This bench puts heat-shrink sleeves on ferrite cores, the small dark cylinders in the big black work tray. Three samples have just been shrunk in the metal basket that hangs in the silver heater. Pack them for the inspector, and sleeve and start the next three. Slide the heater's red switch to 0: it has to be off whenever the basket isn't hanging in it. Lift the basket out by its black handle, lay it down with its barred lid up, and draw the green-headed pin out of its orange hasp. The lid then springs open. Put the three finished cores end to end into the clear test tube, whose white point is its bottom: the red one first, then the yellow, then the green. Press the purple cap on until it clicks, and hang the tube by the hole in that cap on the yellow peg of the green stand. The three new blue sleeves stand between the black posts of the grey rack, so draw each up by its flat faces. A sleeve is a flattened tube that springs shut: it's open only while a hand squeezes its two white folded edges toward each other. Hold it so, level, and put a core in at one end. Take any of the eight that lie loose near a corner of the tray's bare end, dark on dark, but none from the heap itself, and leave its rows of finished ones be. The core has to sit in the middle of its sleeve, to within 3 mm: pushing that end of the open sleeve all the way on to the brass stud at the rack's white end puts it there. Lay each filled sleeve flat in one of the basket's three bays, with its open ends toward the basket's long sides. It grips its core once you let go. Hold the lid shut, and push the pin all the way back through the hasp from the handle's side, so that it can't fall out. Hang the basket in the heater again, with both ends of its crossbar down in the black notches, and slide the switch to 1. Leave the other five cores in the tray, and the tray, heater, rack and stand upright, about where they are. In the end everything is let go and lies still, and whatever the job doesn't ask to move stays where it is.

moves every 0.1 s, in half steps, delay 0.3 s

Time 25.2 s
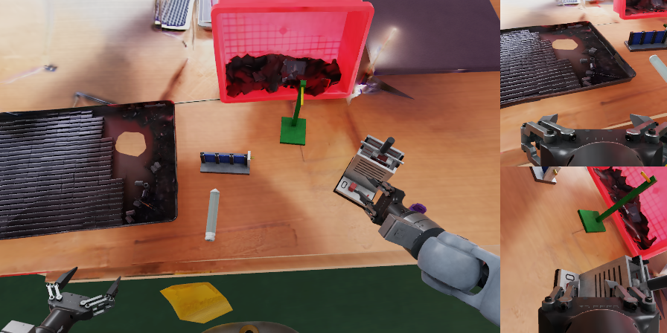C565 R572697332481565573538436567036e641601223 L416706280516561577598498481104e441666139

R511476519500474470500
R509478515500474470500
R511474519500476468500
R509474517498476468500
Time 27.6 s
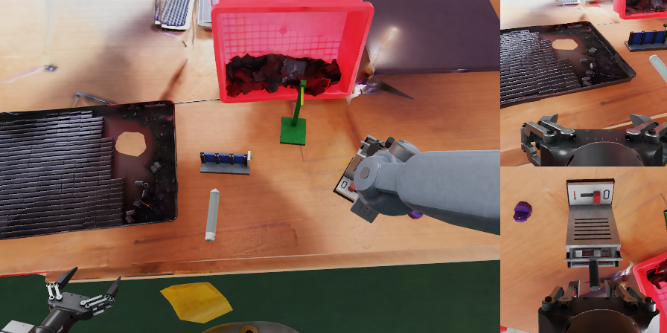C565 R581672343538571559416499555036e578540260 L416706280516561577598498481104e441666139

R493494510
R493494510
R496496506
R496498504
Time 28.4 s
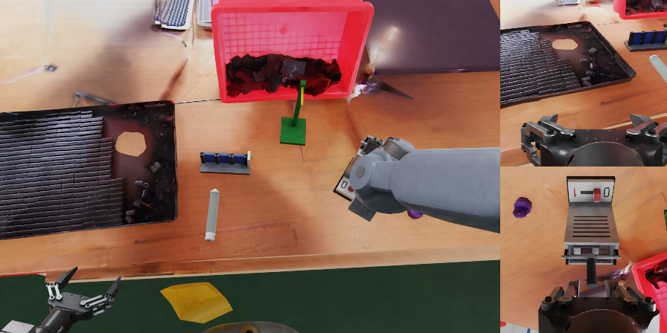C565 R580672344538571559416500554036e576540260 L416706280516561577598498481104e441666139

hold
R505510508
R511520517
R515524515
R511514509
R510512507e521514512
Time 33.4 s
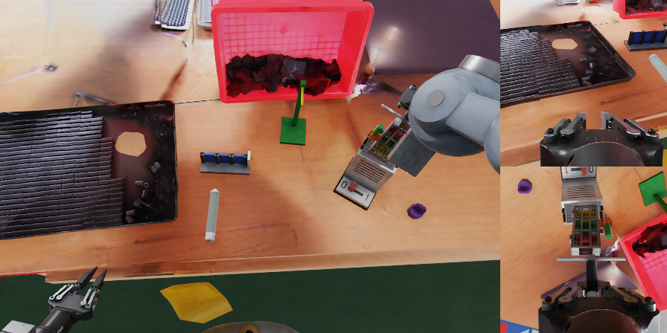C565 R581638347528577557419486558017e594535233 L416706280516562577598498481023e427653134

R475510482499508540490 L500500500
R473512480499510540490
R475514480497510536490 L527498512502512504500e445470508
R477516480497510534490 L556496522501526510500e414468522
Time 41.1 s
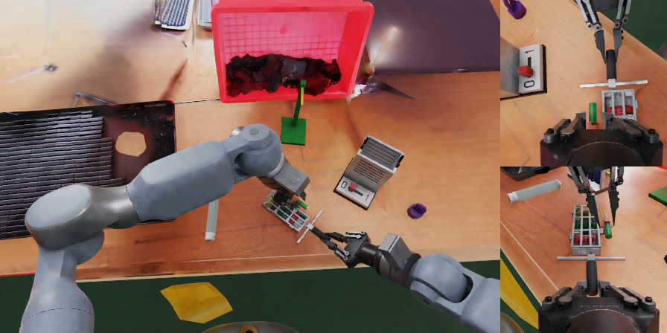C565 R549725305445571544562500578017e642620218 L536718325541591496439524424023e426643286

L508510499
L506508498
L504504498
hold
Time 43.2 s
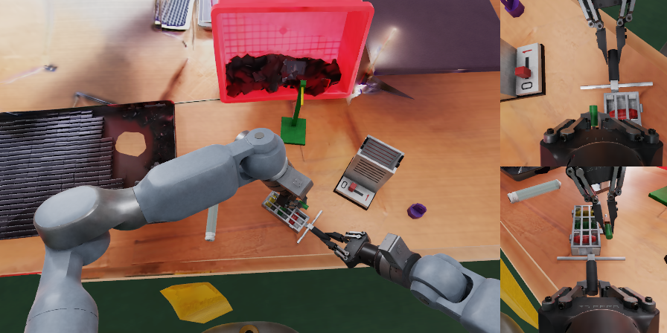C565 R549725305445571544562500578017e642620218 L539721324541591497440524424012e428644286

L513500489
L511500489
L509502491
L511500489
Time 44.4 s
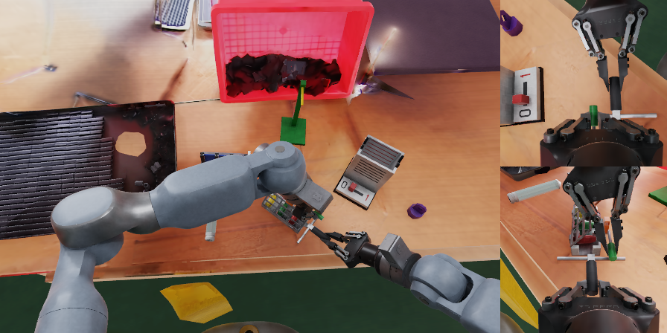C565 R549725305445571544562500578017e642620218 L548721317541591497439524424012e433646286

hold
hold
hold
hold
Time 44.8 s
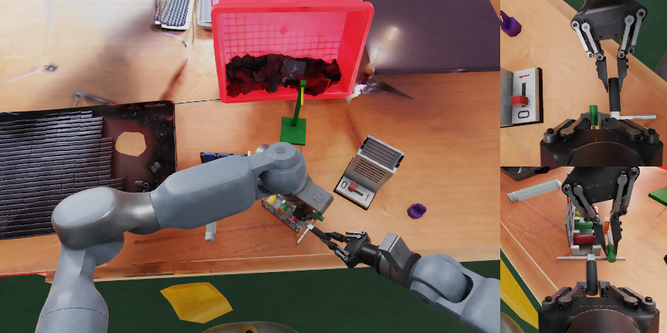C565 R549725305445571544562500578017e642620218 L548721317541591496439524424012e433646286

hold
hold
L498500528496500496490
L496500554494500494490
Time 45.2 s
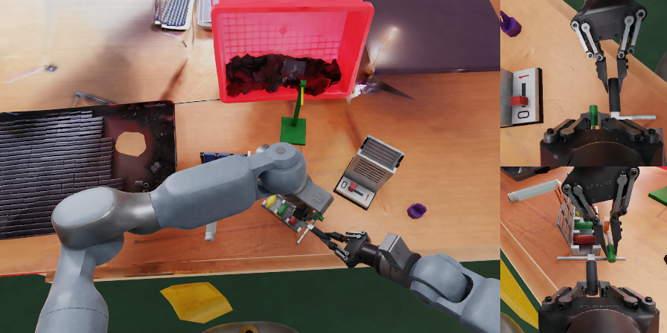C565 R549725305445571544562500578017e642620218 L548721317541591496439524424012e433646286

L490500551496496496490
L493500544496496496490
L497498542496500494490
L492502548496498496490
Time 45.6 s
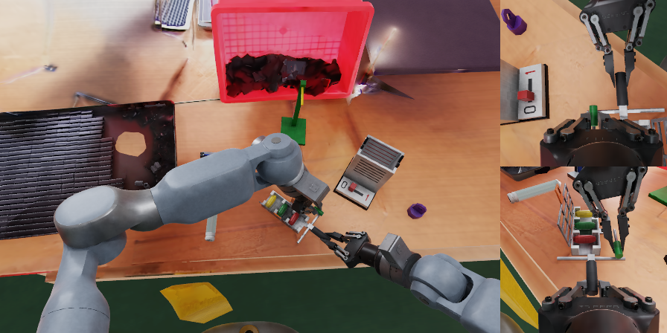C565 R549725305445571544562500578017e642620218 L548721322543590494440524424012e434646287

L494500532
L498502524
L500506522498500498490
L498508522
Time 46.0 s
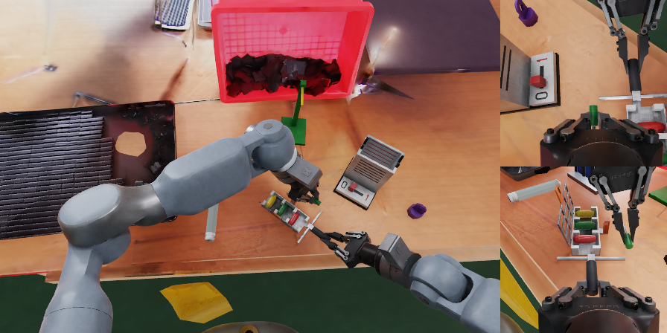C565 R549725305445571544562500578017e642620218 L547722329546589492441524423012e436646287

L494508520
L497506512498500498490
L499506510
L497508510
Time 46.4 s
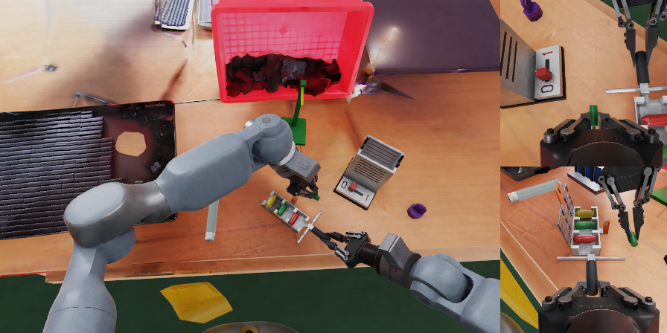C565 R549725305445571544562500578017e642620218 L547723333546588491441524423012e438646287

L499508510
L499508508498498498490
L500504506
L498500504
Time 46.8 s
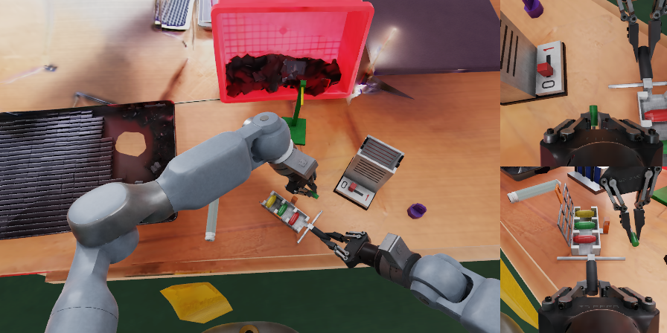C565 R549725305445571544562500578017e642620218 L547725334547588490441523423012e439647287

L500498504
L500498504
hold
hold
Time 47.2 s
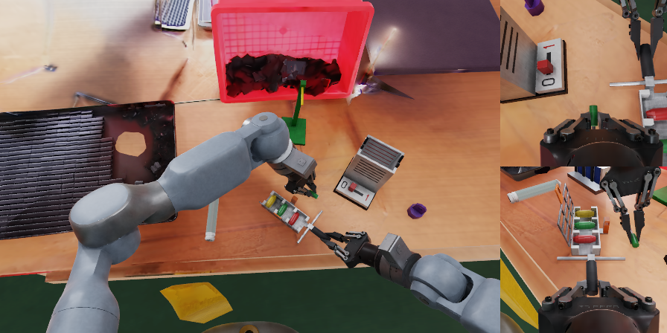C565 R549725305445571544562500578017e642620218 L547726334548587490441523423012e440647287

hold
R500500500500500500514 L500500500500500500523
R500500500500500500507 L500500500500500500523
R500500500500500500505 L500500500500500500519
R492494499 L498502500500500500506
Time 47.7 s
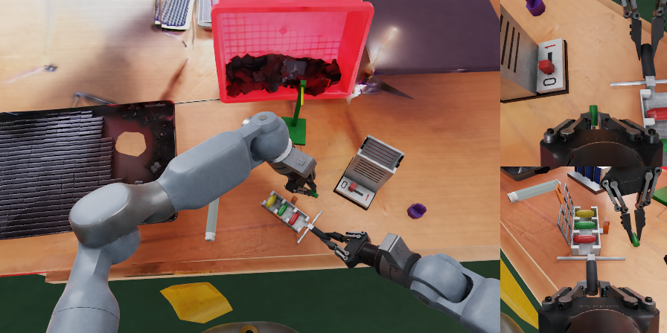C565 R549725305445571544562500578017e642620218 L547725335548587490441523422013e440647287

R494494500 L496504498
R494496500 L496504498
R496498500 L496504498
R509478491500494498500 L482476501500502502500
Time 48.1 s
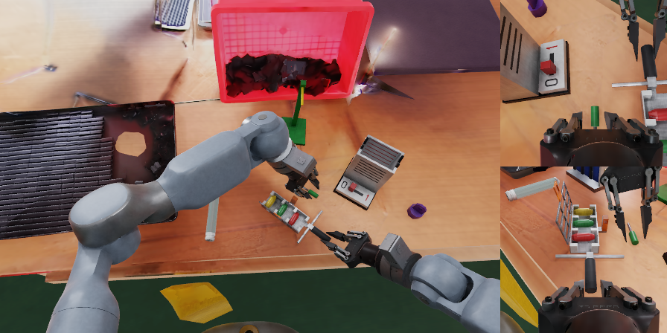C565 R550726305445571544563499578024e642619218 L547725335549587490442524422033e440647287

R521460482500488496500 L468446504
R515468493501482492500 L465422507504506502500
R496490502501478490500 L474420502506510502500
R489494513503476490500 L476424496506512502500
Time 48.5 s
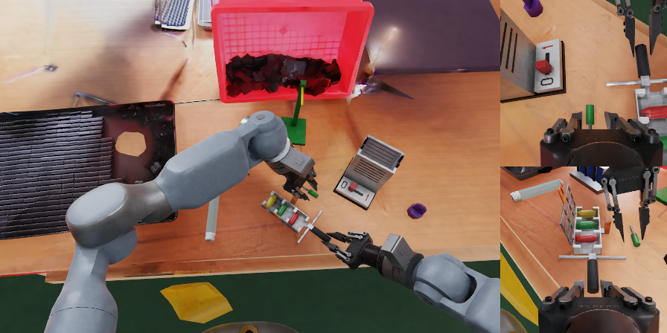C565 R552722304444572542559498581023e642616218 L543722335547588489441522423033e437645288

R495494514502486494500 L486448499504508500500
R497494516502488494500 L474454498506512502500
R493498510501480492500 L459454489508520507500e471444508
R491494519503476490500 L448444494509522509500e465428509
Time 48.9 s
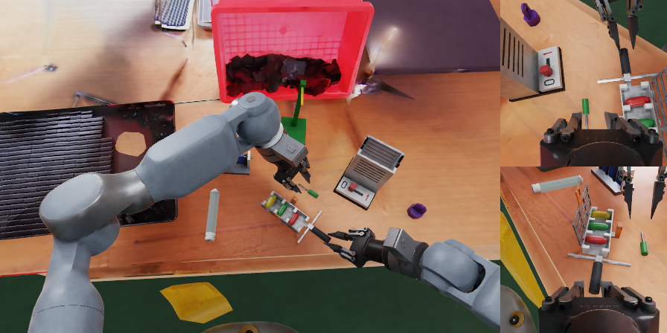C565 R550720303443575534547495588023e642615219 L537710334544589489436522427034e432638289

R490494521503476490500 L440456491511524511500
R488494521503476490500 L435468487509526511500
R493494519503480492500 L443478488507522511500
R491494517503478492500 L445482490509522511500e472446498
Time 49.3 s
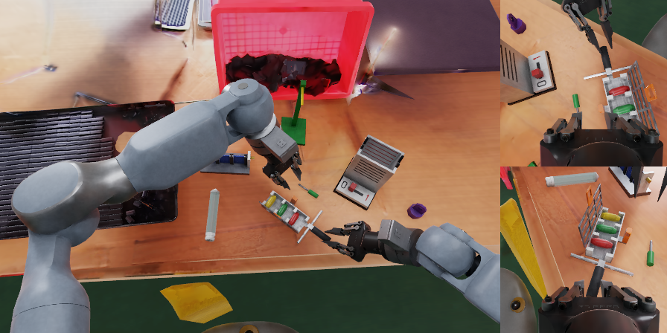C565 R549720304443578525532493594023e641623219 L528702332538592487425522437034e426629290

R491496517503474488500 L439486485509528511500e468438496
R489496517503478490500 L442486492509522509500
R489494517503478492500 L445490490509522509500
R489498515501474490500 L437496485509528513500e473452490
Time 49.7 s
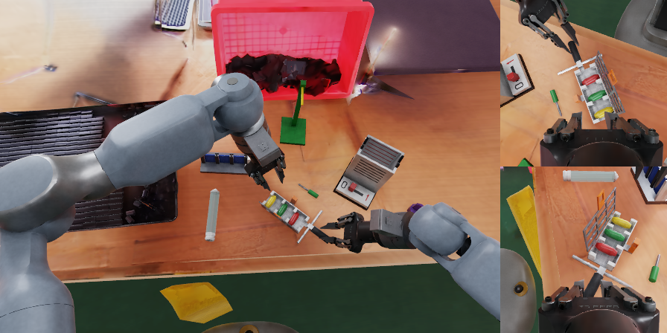C565 R546720306446583515511490599023e638635224 L513698329527595486413518455034e419620289

R489496517503478492500 L445494488507524511500e479444490
R489494519503478492500 L445498490509522509500
R489496515503474488500 L437506487509524511500
R487494517503478490500 L445510484507522511500e479464486
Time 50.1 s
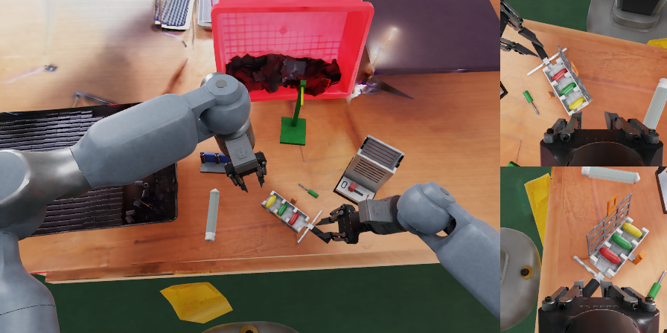C565 R544719308449586507493489599023e635642231 L501698327517598488405513471034e413612287

R489496513501480492500 L453516486507522509500e485462489
R491498513501478492500 L447526488507524509500
R489496515503476490500 L443534486507522511500
R489496515503478490500 L455546487505518508500
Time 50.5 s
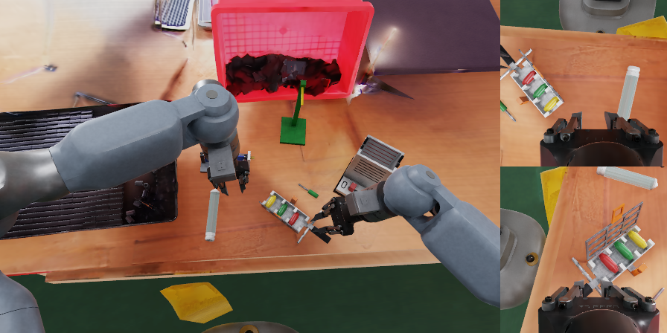C565 R542719310455589500478489597023e631647238 L491700325510599491402508485034e409607285

R489496513501480492500e484488547 L469552486504516504500e492500495
R491498511500482494500e491478541 L475550486502512504500e496498498
R495498512502486494500 L479534492502510504500
R495498508500492496500 L488520497502506502500
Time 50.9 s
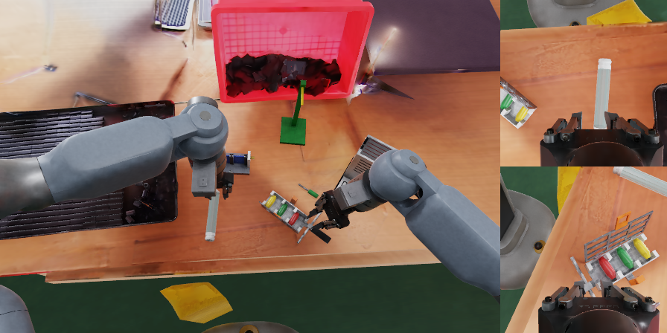C565 R540719312461592493461490592023e627649247 L480708323502600495400502499034e405606282

R493498510501482492500 L496510496
R489496515503468486500e473478562
R481494519503466488500e471468568 L504498500
R489494517501474488500 L504498500e504484502
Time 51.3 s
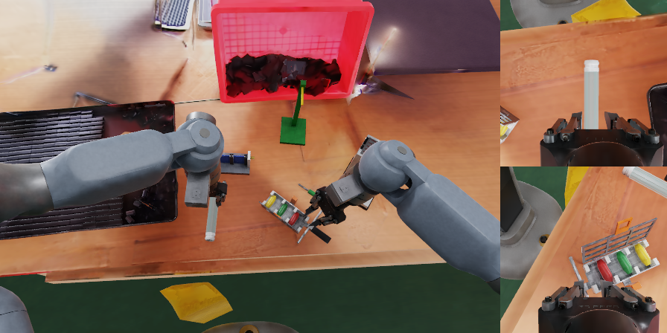C565 R539719313468594489449493586023e624646255 L476715322499600496400499505034e405607282

R493498514501480490500 L504498500e506482502
R495498510500488494500 L504494502
R495498510500488496500e492464527 L504498500
R495498510500484494500e489456535
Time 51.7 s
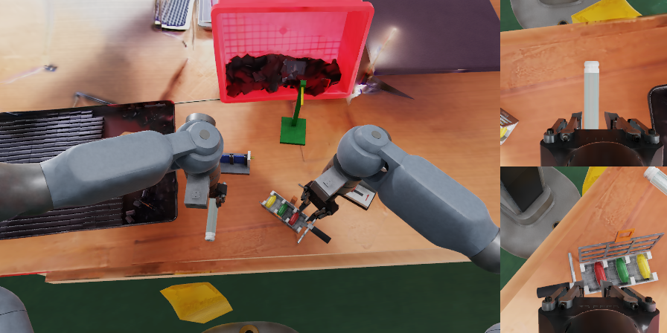C565 R536718315477596485433496575023e619643264 L476716322499600496400499505034e405606282

R495496512503482492500
R491496509503484492500
R495500508500490494500e488470525
R498498506e497470516
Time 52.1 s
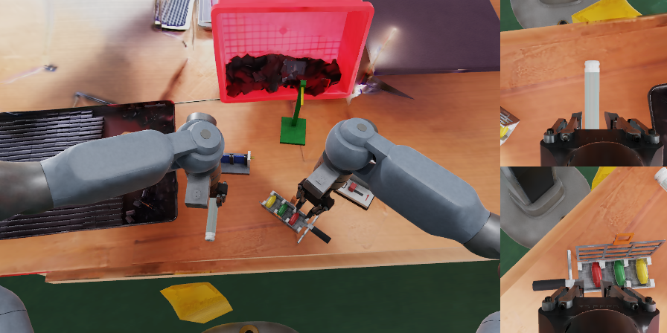C565 R534717317484597483425499566023e616638271 L476715322499600497400499505034e405605282

R506498506
hold
hold
hold
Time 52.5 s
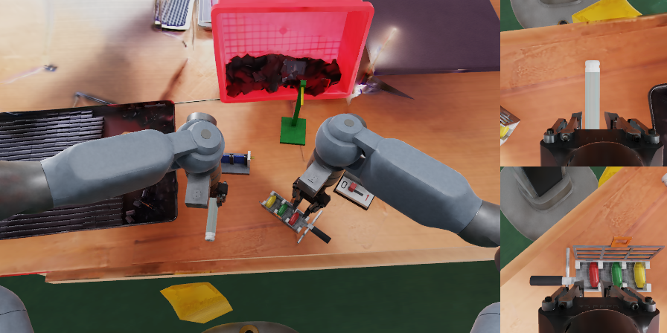C565 R534717318487598482422501562023e613635275 L476715322499600497400499505034e405605282

R494518500500494502500 L500500500500500500516
R486536497500490502500 L500500500500500500516
R489542491500492498500 L500516500500500500512
R493534491e493480514 L500528500
R496526496e497468514 L496534498
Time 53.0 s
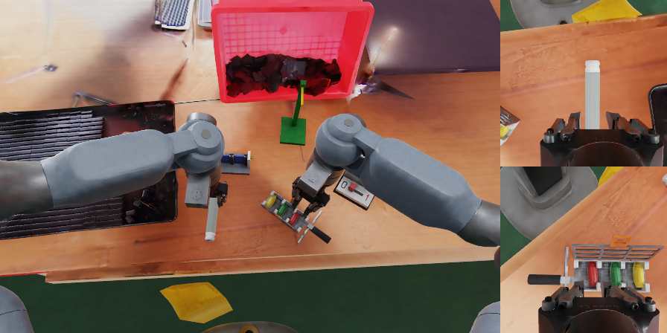C565 R533719318486597482420500560023e613634275 L476715322499600497400499505042e405605282

R502512500 L496520500
L498516500
L500516502
Re499470510 L498520500
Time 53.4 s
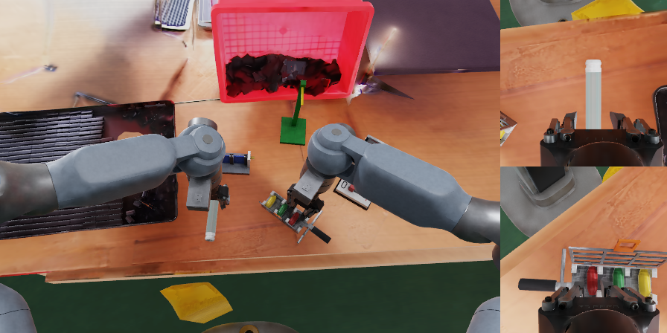C565 R532726316488598482419500558023e612633277 L477719322499600497400500505049e406607283

Re499464512 L496516500
L496514500
L498514500
L498516500
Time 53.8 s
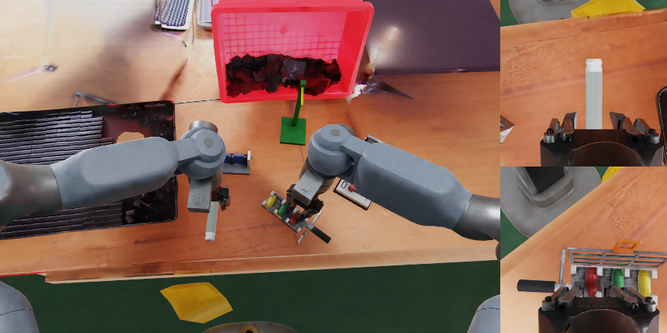C565 R531726316487598482419500558023e611630278 L477722322499600497400500505049e406609283

Re497468510 L498512500
Re497468510 L498508500
L498504502
hold
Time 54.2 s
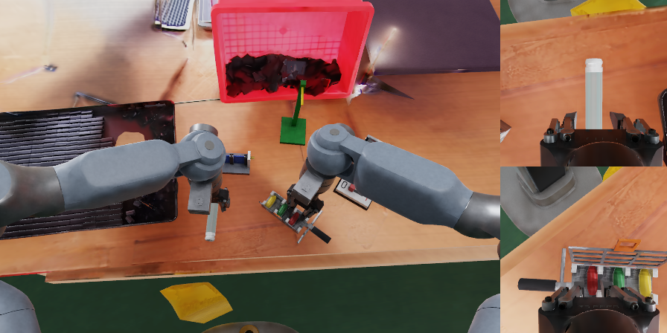C565 R531726316487598482419500558023e611628279 L476725322499600497400500505049e407610283

hold
hold
hold
hold
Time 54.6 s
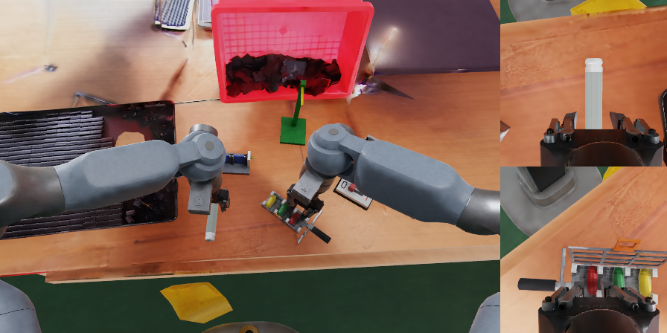C565 R532726316488598482419501558023e611626280 L476725322499600497400500505049e407610283

hold
hold
hold
R500500500500500502477 L500500500500500500460
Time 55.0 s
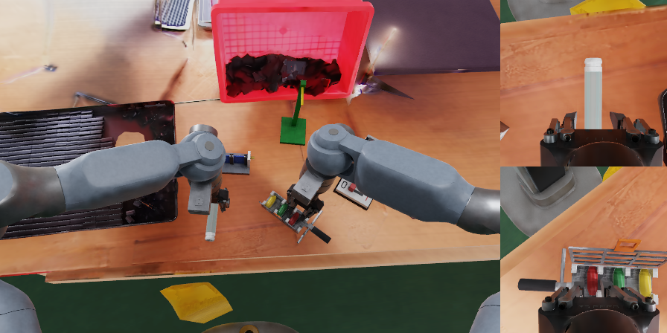C565 R532726316488598482419501558023e611625280 L476725322499600497400499505049e407610283

R500500500500500502477 L500500500500500500460
R502500500500500500486 L500500500500500500461
R500500500500500500486 L500500500500500500476
R500500500500500500486 L500500500500500500476
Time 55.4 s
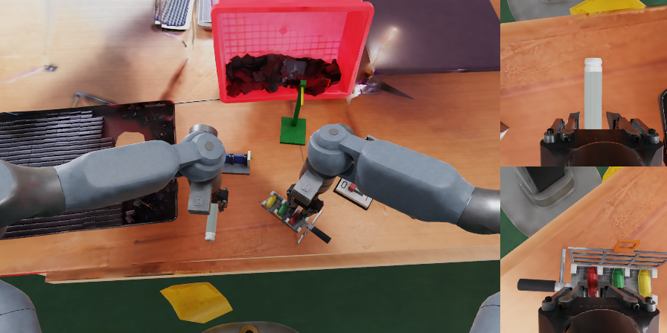C565 R532726316487598482419500558015e611625280 L476725322499600497400499505025e407610283

L500500500500500500476
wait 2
R501468508502500500490 L502472498498494498490
R501436514506500500490 L504444496496488498490
R484424529522498502490 L510446503494476494490
R470434530534494501490 L514468499493468491490
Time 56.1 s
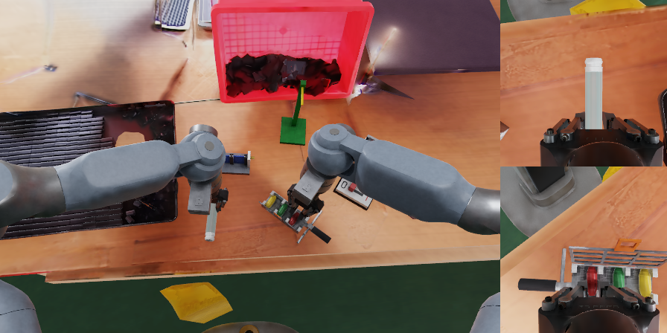C565 R532725316488598482418501558015e612624279 L476724321499600495400500503025e406609283

R473460512524492502490e506466498 L502490498494478496490
R471458512526492502490e506466496 L506492500494476496490
R472452522534494501490 L512492495490468493490
R458438523538492501490 L510492497488464493490
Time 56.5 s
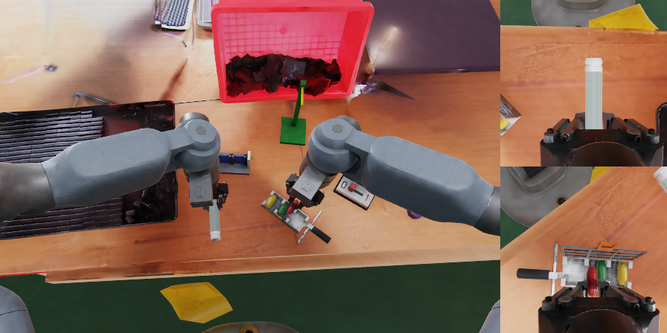C565 R529713321487599497418491556015e614619278 L478717320504600491401503488025e405607282

R460438523538492501490 L510492497488462493490
R458438523540492501490 L510492497488462493490
R458440521540492501490 L510492495489462491490
R452460502534490501490 L510492495489464491490
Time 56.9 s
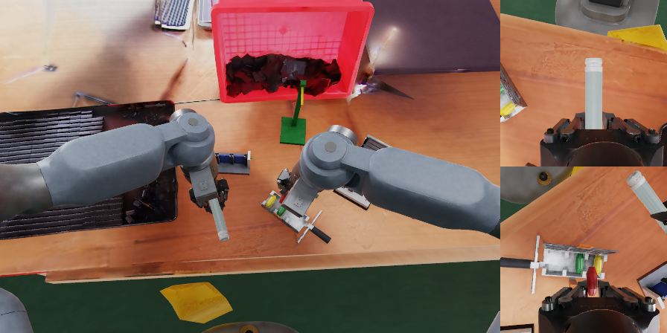C565 R522701327487596523415477548015e615613278 L481716318512598485407506463025e403609281

R449478486528492502490 L512492495488464493490
R467494481514494501490 L514492495488462493490
R489500489 L512492495489462491490
L510492495489464491490
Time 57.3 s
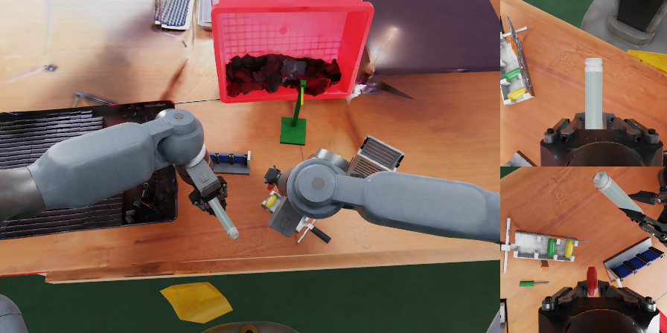C565 R514693330485588544414466538015e613611279 L483715317520596481419506442025e400610279

L513492493489464491490
L515490493489464491490
L513492491488464493490
Re500510500 L515490491488464493490
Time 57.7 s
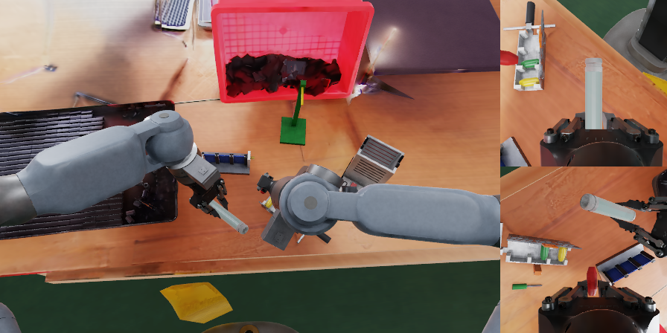C565 R511693328484587547413465535015e612611280 L485714316531593480438504422025e396613276

Re500512500 L515490491489464491490e472528472
L515490491489464491490e470532470
L515492489489464491490
L515490489489466491490
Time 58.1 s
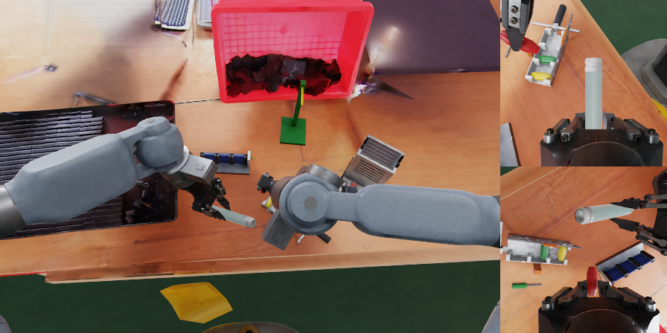C565 R511693329484587547413465535015e612612280 L487713315540590482461499408025e392616272

L513490489489466491490
L515490491489464491490
L515492489488464493490
L513492489488464493490
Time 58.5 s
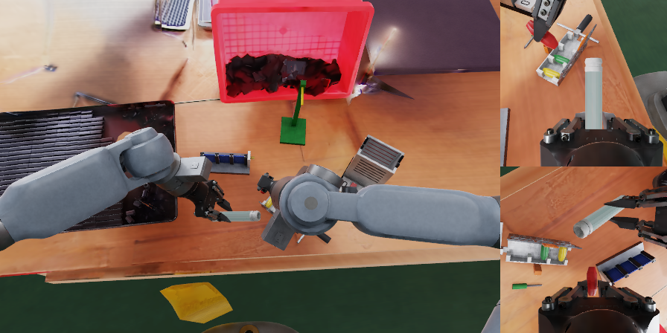C565 R511693329484587547413465535015e612612280 L490712313550586487486493401025e386621267

L513490487489466491490
L513490489489466491490e480500474
L515490489489464491490e484494479
L511490489488466493490
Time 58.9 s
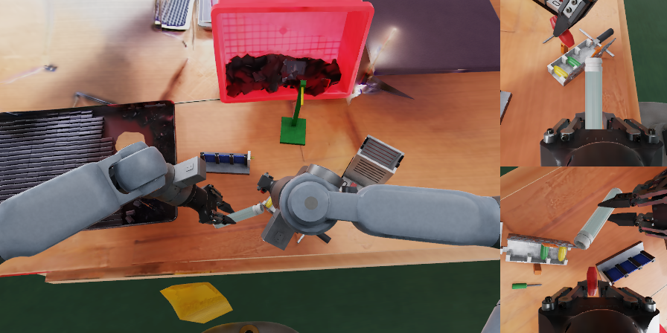C565 R511693329484587547413465535015e612612280 L493710312557582495515484403025e382625260

L511492487488466493490
L513492487490468493490
L511492487490472493490e489492485
L509492491492480495490e492484493
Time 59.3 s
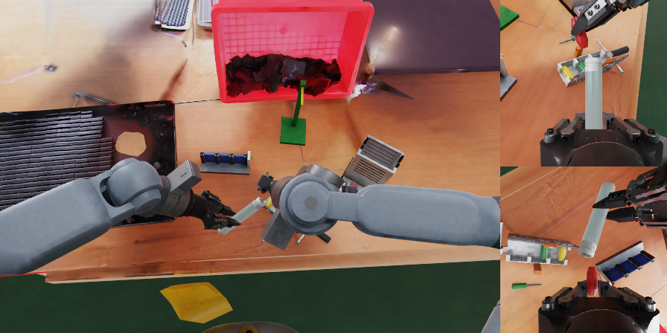C565 R511693329484587547413465535015e612612280 L495709311562578505539474412025e378626255

L506492494494480496490
L508490495492474493490
L509494491492478495490
L509492493496490498490e498482504
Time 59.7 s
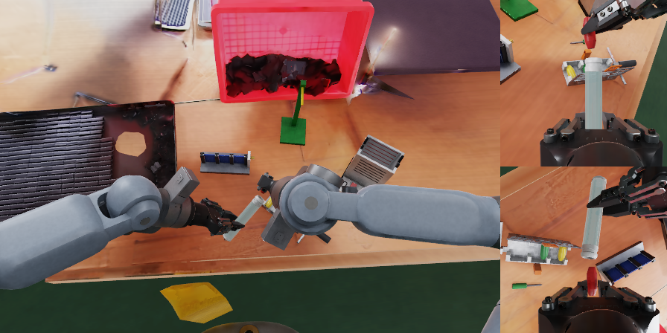C565 R511693329484587547413465535015e612612280 L497709309563577511552468421025e377626252

L504492498e500478506
L500494502
L502496500
L504496500
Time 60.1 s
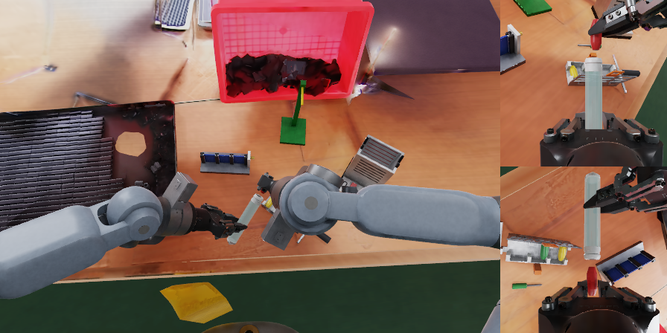C565 R511693329484587547413465535015e612612280 L498708308564576515561463429025e376626251

L504496500
L502496500
hold
hold
hold
